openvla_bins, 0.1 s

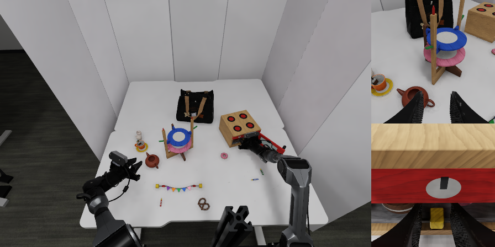R 360 102 1149, -25 -27 93, 96 -22 19, 29. L -214 171 814, 47 -27 84, 86 37 -36, 26. Camera 961, -2 -68 -73

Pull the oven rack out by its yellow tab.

128 128 128 128 128 128 69 128 128 128 128 128 128 68
